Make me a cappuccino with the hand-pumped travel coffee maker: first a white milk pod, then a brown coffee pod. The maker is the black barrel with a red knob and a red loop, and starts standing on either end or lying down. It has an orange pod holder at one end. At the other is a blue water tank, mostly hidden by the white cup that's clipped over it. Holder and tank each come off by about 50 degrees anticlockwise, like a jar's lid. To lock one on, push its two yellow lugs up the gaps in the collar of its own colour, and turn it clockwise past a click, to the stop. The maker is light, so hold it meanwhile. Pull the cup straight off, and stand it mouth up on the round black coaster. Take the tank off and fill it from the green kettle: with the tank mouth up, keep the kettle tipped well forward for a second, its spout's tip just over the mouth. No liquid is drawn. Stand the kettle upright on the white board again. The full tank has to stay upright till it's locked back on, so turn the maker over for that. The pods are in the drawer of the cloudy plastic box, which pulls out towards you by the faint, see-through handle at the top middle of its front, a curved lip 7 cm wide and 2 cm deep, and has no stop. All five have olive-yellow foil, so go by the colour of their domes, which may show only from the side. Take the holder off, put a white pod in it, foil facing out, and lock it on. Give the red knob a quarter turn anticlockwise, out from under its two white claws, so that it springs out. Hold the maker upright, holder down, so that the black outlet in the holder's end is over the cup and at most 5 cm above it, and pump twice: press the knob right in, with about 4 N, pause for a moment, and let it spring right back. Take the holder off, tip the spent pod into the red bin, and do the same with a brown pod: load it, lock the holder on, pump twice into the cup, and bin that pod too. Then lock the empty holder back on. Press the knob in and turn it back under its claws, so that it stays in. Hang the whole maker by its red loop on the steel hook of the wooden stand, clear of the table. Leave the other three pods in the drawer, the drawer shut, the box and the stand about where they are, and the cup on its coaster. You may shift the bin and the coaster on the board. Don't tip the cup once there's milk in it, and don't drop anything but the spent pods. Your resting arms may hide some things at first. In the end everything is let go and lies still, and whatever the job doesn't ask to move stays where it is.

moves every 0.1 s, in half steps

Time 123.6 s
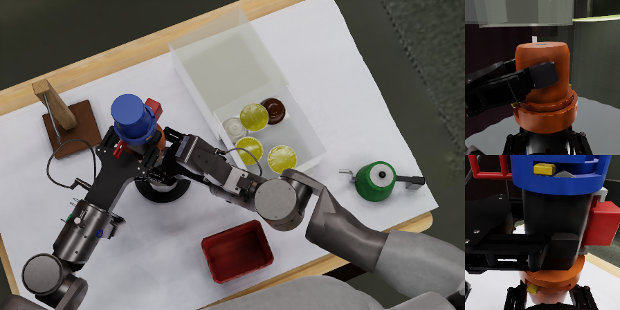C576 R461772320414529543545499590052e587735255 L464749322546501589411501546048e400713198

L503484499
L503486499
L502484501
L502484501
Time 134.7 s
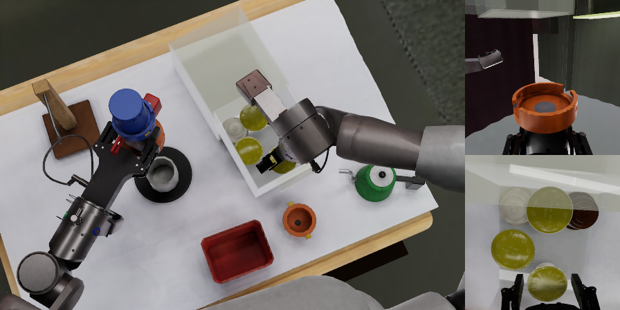C576 R523801322493599511584500554066e599711292 L464743322546500589411501546048e397708199

R501506496498500499479
R501504498498500499479
R499502497498500499487
R499502497500500500491
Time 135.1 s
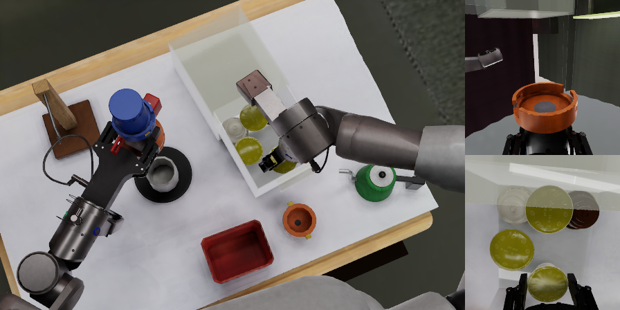C576 R523801322493599510584500554055e599711292 L464743322546500589411501546048e397708199

R499502497500500500491
R499500497500500500491
R499502496
R499502496
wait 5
R499456497
R501410498
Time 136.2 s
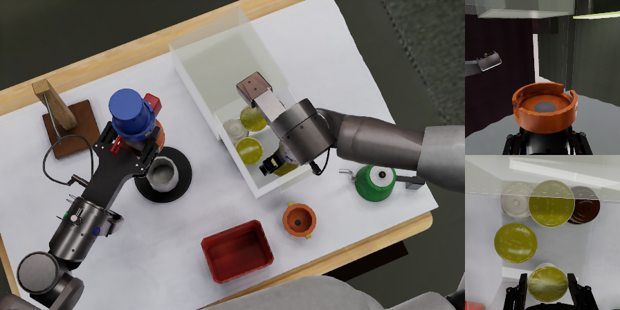C576 R523797320494599508584501554055e600710292 L464743322546500589411501546048e397708199

R497384514508498503490
R497382516511498506490
R505402485509492505490
R515420463508484503490e540442506
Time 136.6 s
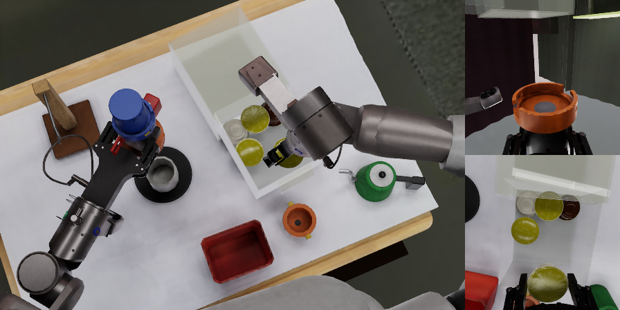C576 R524776317491599512582500558055e606702293 L464743322546500589411501546048e397708199

R522454444502480501490e537448502
R525478445501478498490
R524492445499480497490
R522510444499484497490
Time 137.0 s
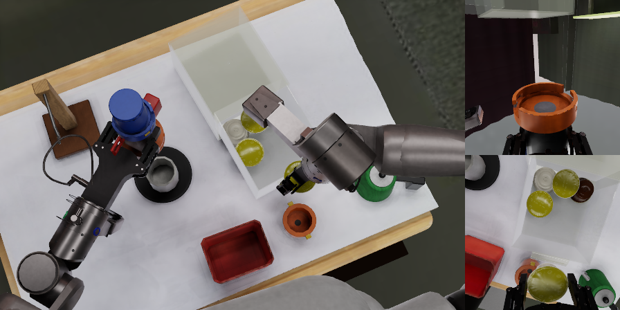C576 R528772306490599511573500569055e612695292 L464743322546500589411501546048e397708199

R522526442499484497490
R520530441496484499490e516488491
R514518465498492499490e509486499
R512514479501494498490
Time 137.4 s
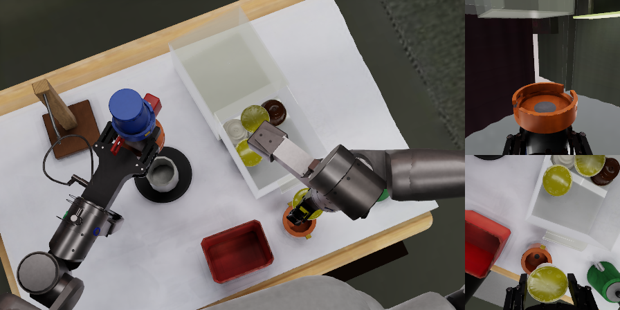C576 R531777296490599508567501575055e615694290 L464743322546500589411501546048e397708199

R509516480501494498490
R511518474498494499490
R509514480500494500490
R508512484
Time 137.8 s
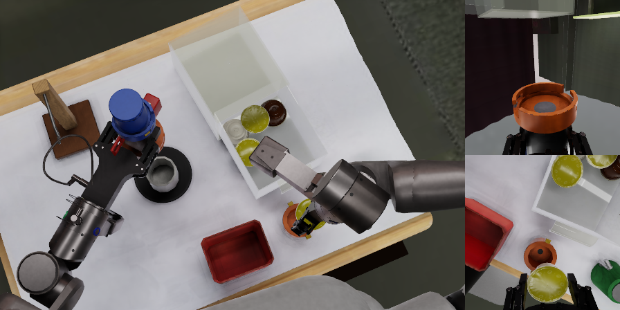C576 R533780292490599508563500578055e616694289 L464743322546500589411501546048e397708199

R505510487500498500490
R504508489500496500490
R505506491
R505506491500498500490
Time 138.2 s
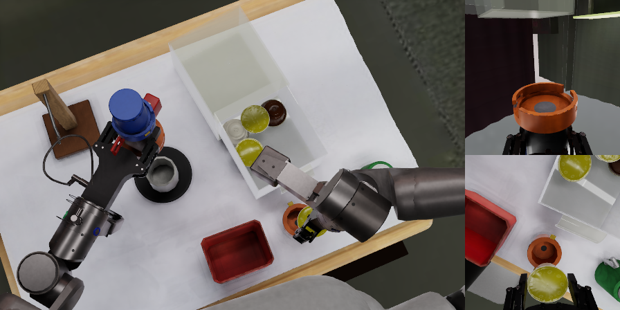C576 R533782289490599508561500579055e616695288 L464743322546500589411501546048e397708199

R505508491500498500490
R504504495
hold
hold
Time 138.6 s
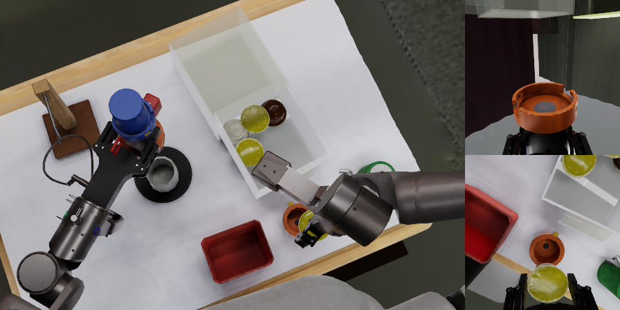C576 R534783288490599507561500580055e616695288 L464743322546500589411501546048e397708199

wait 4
R485514514
R472526524
R471526524
R482526515
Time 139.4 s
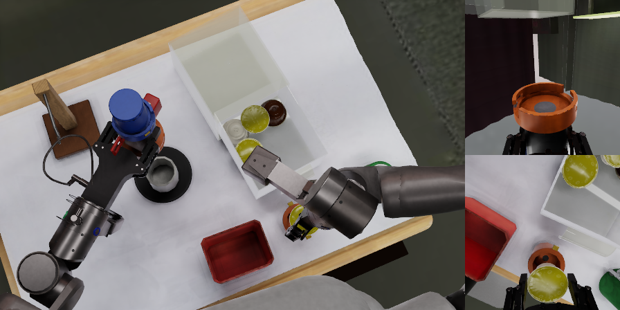C576 R530787291490599507561500579055e613698289 L464743322546500589411501546048e397708199

R494526506
R500524500
R501520498
R501518498
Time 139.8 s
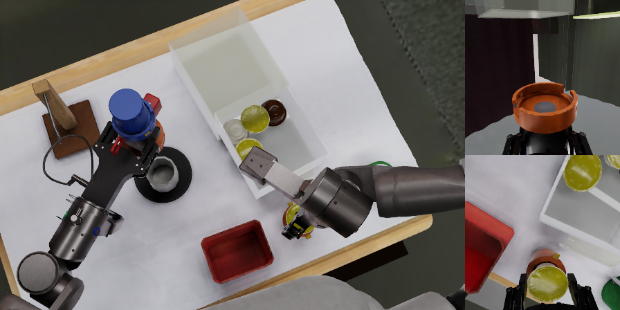C576 R529792292490599508561500580055e611700289 L464743322546500589411501546048e397708199

R501516498
R501514498
R501514498
R501514498
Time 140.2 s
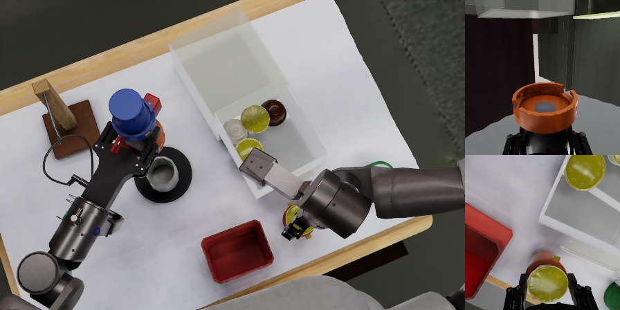C576 R529794292490599508561500580055e611701289 L464743322546500589411501546048e397708199

R501510498498500499514
R501504498498500499513
R500502500501500498510
hold
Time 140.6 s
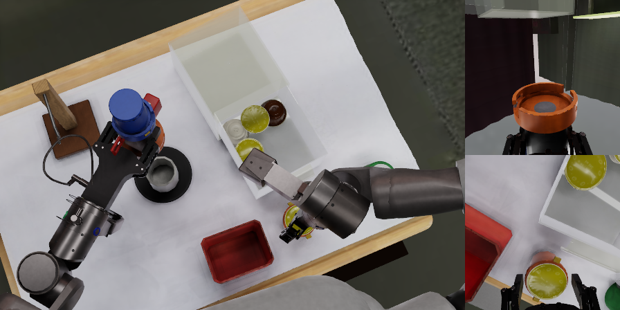C576 R529795292490599508561500579066e610702289 L464743322546500589411501546048e397708199

hold
hold
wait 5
R503486497506498508500
R504470495511498518500
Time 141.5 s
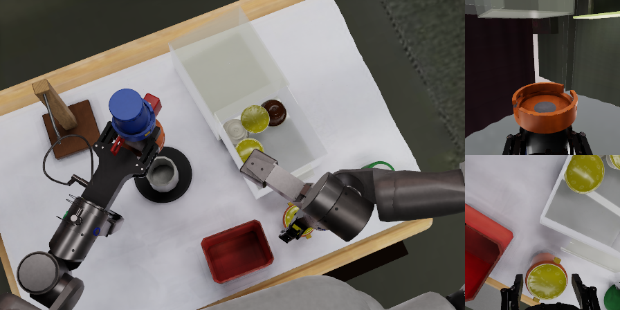C576 R529793292486598511560500580067e613700288 L464743322546500589411501546048e397708199

R509476486515498524500
R513488486518498527500
R519498477516498527500
R522502478519498526500
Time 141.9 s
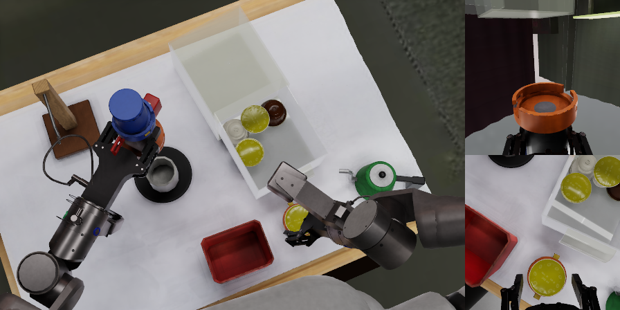C576 R530790291465590525559500581067e622691282 L464743322546500589411501546048e397708199

R524506474518498527500
R527510471516498527500
R532514475517498525500
R529514476517498525500
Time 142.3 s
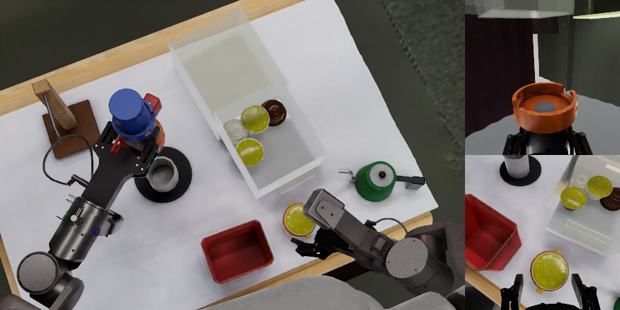C576 R533790288446575537557501582067e626687277 L464743322546500589411501546048e397708199

R528516476517498525500
R527518478519498526500
R522522480518498527500
R519526483518496527500
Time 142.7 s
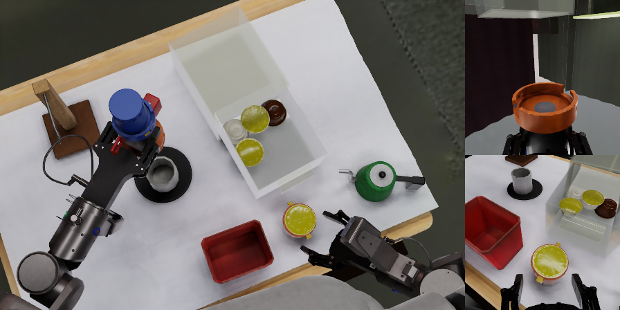C576 R536792285431556546556501583067e625692275 L464743322546500589411501546048e397708199

R514530490519496526500
R510534495516498522500
R505526498510498514500
R502520501509498512500
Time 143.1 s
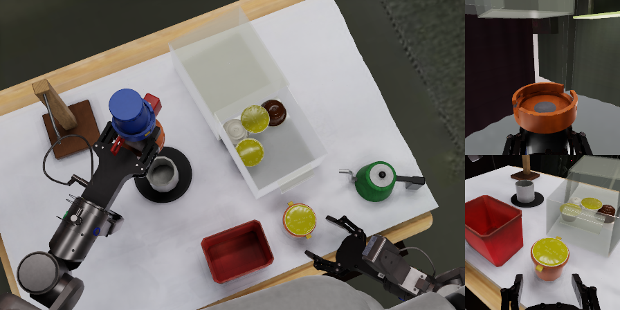C576 R538797284423540550554500584067e621702272 L464743322546500589411501546048e397708199

R501514504509500512500e490532480
R501516503507500509500e490528480
R502516501506500508500
R501514503506500508500
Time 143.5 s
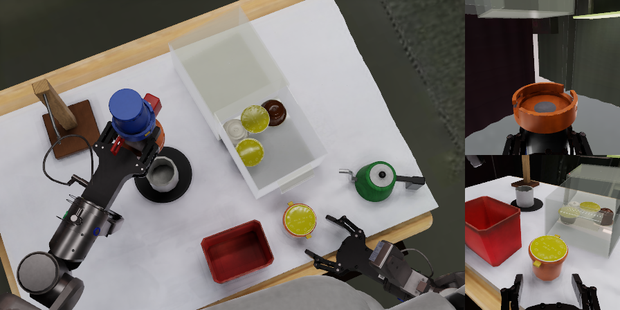C576 R538800285421532552554500584067e619708269 L464743322546500589411501546048e397708199

R499512504506498508500
R499510502504498506500
R499504502
hold
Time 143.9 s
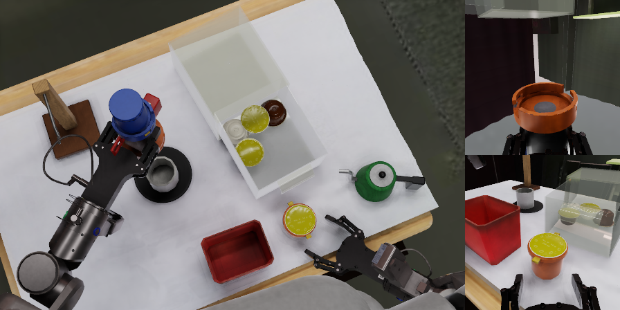C576 R538802285419529552554499584067e617711268 L464743322546500589411501546048e397708199

hold
hold
R483504511
R470508519
R466508524
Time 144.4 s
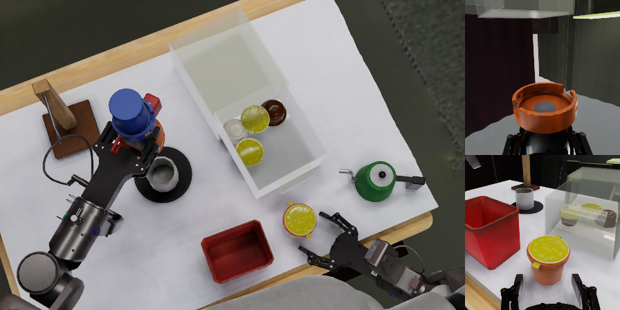C576 R536803287419528552554500584067e616712268 L464743322546500589411501546048e397708199

R472506520
R478504516
R483504511
R486504510
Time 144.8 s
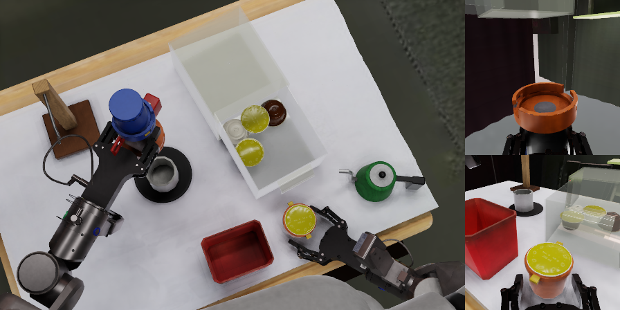C576 R531804290419528552554500584067e614714269 L464743322546500589411501546048e397708199

R487504508
R488502509e499506491
R490504509e499506491
R493506508
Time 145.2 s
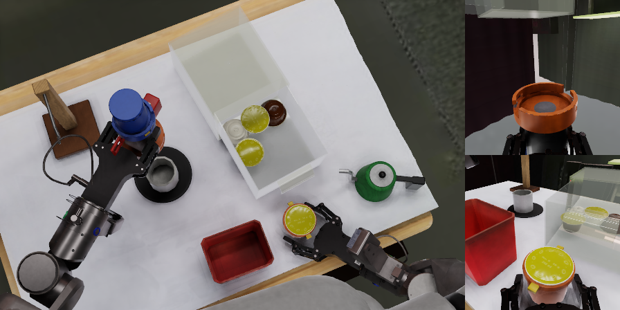C576 R529805292419528552554500584067e613715269 L464743322546500589411501546048e397708199

R492504504
R497500503500502500470
R499500504500502500470
R497500501500500500481
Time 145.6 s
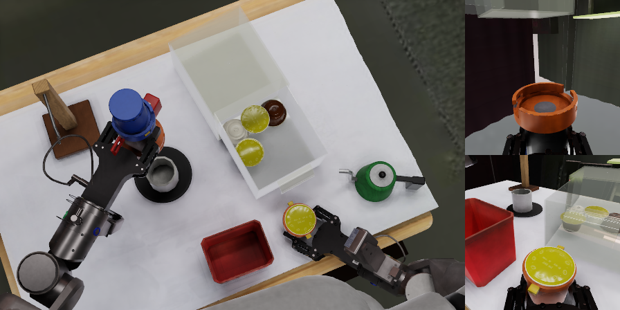C576 R528805292419528552554500584052e613715269 L464743322546500589411501546048e397709199

R498500499500500500486
R500500500500500500486
R498500499500500500486
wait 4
R494470498 L502520501
R489440494500498500490 L502538501
R489424496 L503552499499500502490
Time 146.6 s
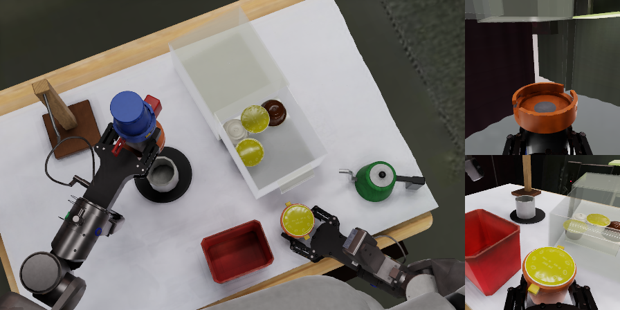C576 R527798291419529551554500584052e616711270 L464747322546500589411500546048e398710200

R494450500 L501536496
R487450500501498503490 L501516498
R480440495502496501490 L503504499e494492513
R474428495499496502490 L503502499e493490514
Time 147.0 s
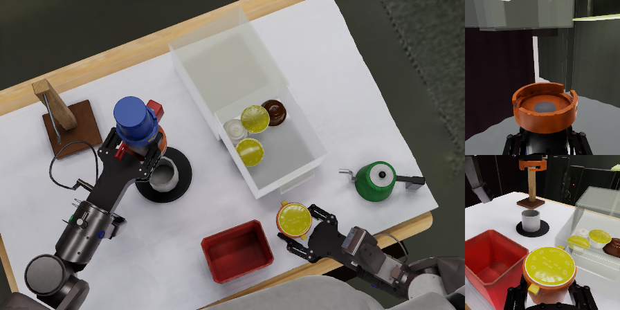C576 R523787290418529550552500585052e620704272 L465751322546500589411500546048e399711201

R484452499
R472462507501498503490
R455460514502496501490
R457460515
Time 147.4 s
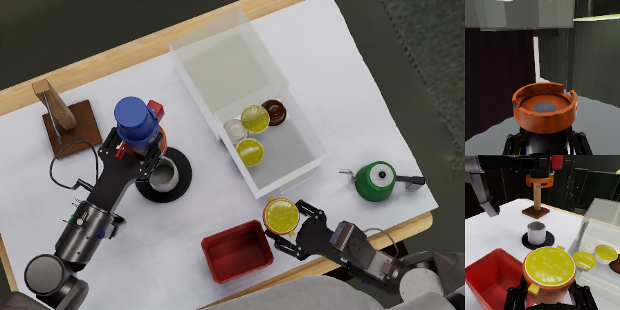C576 R517779290417528548550500586052e621702273 L465751322546500589411500546048e398710202

R453474524
R443490531500498500490 Le494490513
R434488532e483526500 Le493488514
R435492535e479530499
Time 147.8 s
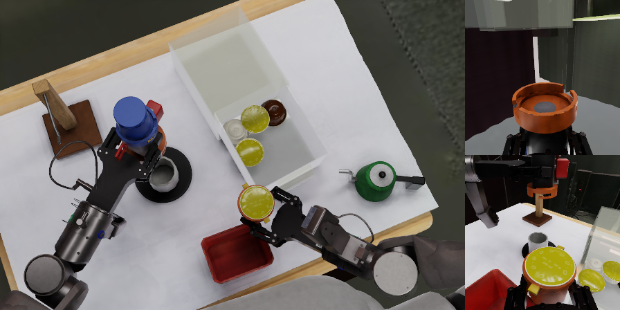C576 R506777296417529547549500587052e619705275 L464751322546500589411500546048e397709204

R435498535501498503490
R434502536
R456498529
R454500528
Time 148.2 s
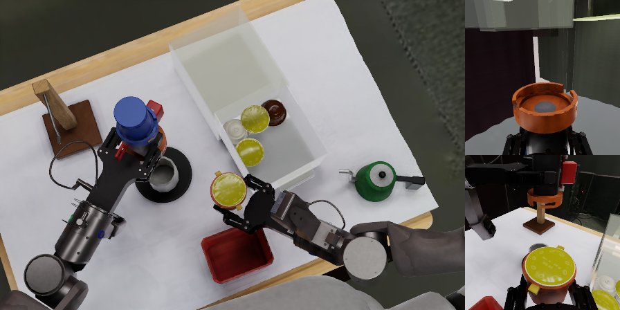C576 R496778301416528546548500588052e614710276 L464751322546500589411500546048e397709204

R444506533
R433500540501498503490 Le494490513
R454498528 Le494488513
R456498529
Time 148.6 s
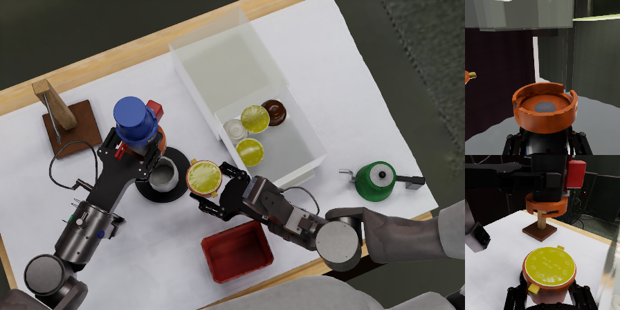C576 R485780307416528546547500588052e606716278 L464751322546500589411500546048e396707205

R444504533
R431500540502498501490
R452498528
R457498527e471520498
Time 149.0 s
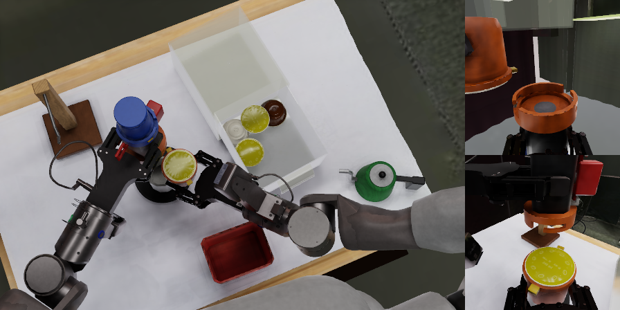C576 R474781312415528545547499589052e598721280 L464751322546500589411500546048e396707206

R454504528e465522498
R455500527 Le496492511
R463500521499498502490 Le495490513
R469498521
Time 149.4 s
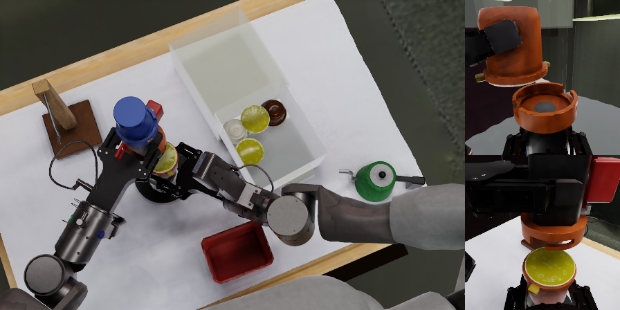C576 R466782316415528544546500589052e592724280 L464751322546500589411500546048e396706207

R481498517
R485492512
R488488511
R488484511
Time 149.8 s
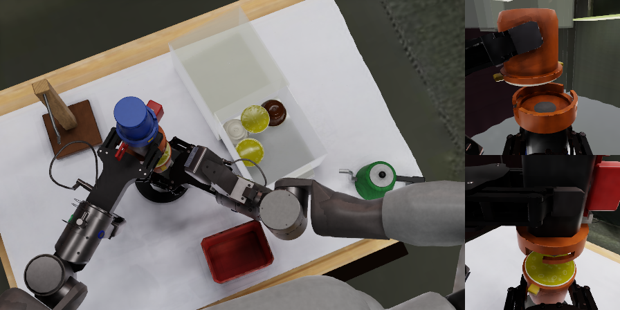C576 R463781318415529544546500589052e590725281 L464751322546500589411500546048e395706207

R487484508
R487484506
R487486506 Le496492511
R489488507 Le496490511
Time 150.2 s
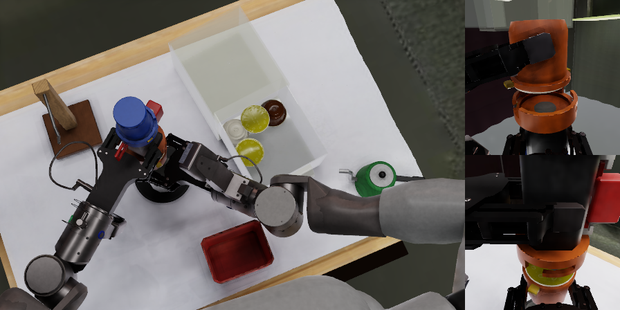C576 R461779319415528544546500589052e589725282 L464751322546500589411500546048e395705208

R492490506
R497492503
R497494501
R499496502
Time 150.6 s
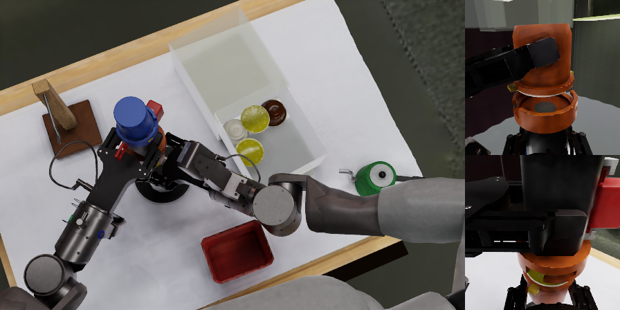C576 R461779319415528544546500589052e589724282 L464751322546500589411500546048e395705208

R499496504
R499496504
R499496504
R499496504
R499496502
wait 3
R501492503499500491490
R501486503497500484490
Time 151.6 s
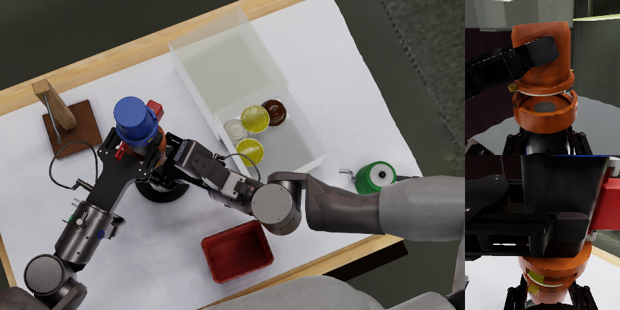C576 R461779319416533544546499589052e589724283 L464751322546500589411500546048e395705208

R499474504499500491490
R499474504
R504486501
R506492502
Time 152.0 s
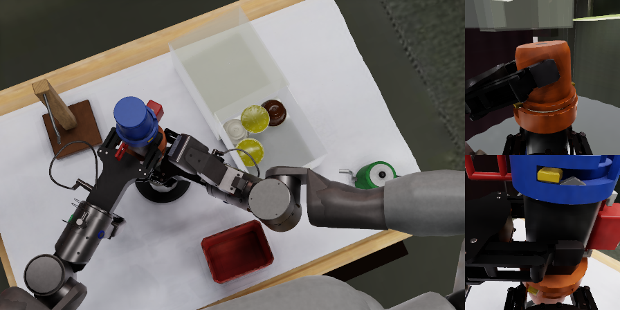C576 R461775320417535543546498589052e590722284 L464751322546500589411500546048e395705208

R501492503503500510490
R495490502504500518490
R496498499502500511490 L503504499
R501504498 L503504499
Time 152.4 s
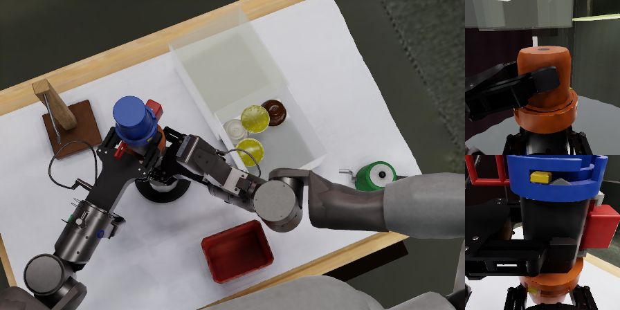C576 R461773320414527544546500589052e590723283 L464750322546500589411499546048e395705208

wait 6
R500496500
R500490500
R500490500
R498494499500484500490 L503498499500516500490
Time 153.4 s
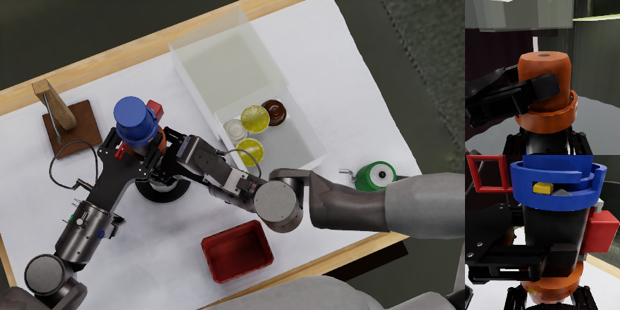C576 R461772320413527542544500590052e591722284 L465751322548501588412500548048e395704209

R498498499500466500490 L505498498500534500490
R497494503502460501490 L503494499502540501490
R498494506503462499490 L504494501502540501490
R498494506503462499490 L504496501502538501490
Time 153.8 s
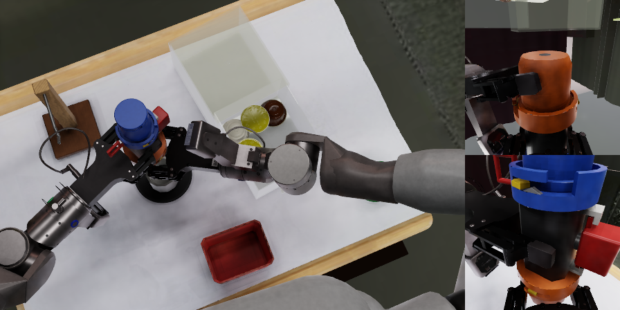C576 R461773318406528519520500598052e593718289 L465751320568501573427501568048e395703213

R497492508502462501490 L503496503502538501490
R499494510502478501490 L502496505502522501490
R496494511 L499494508
R497496503502500501517
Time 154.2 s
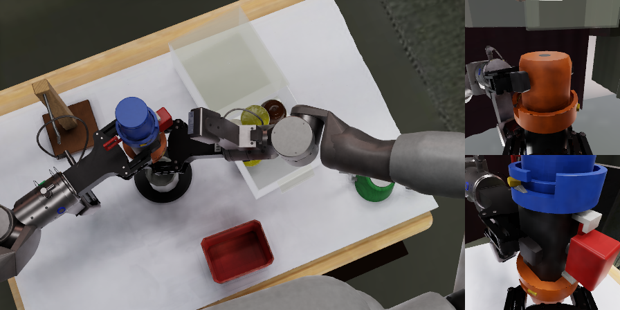C576 R461772319404528503503499600053e591715293 L466751321579501561439500579048e396703219

R497498501499500502517
R497498501500500500513
hold
hold
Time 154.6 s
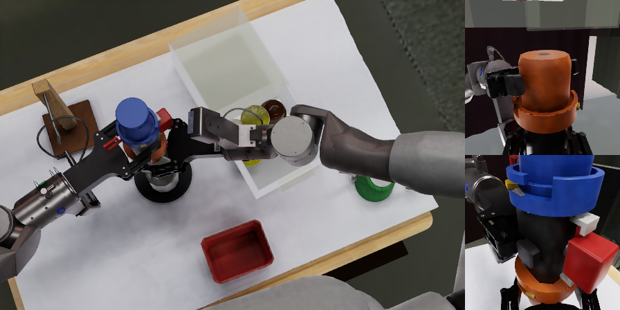C576 R460772319404528503503499600067e591715293 L466751320580501561439500580048e396703219

hold
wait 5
R530492500
R558484499499496502500
R571484502
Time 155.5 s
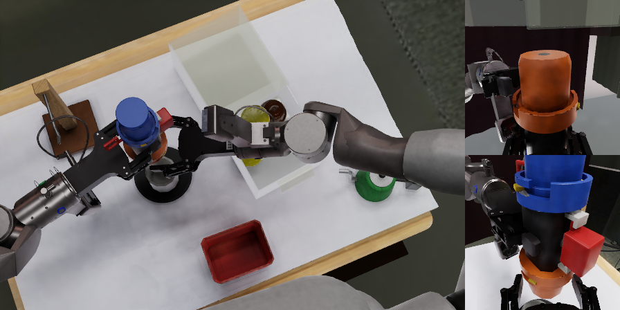C576 R467769319404527501501499600067e595712293 L466751320580500560440500580048e397703220

R565484508499486502492 L508526488500514500490
R554480508499474504492 L515548476500526500490
R534488523502484501494 L509544486499518502490
R527488524501484503488 L505542493497514501490
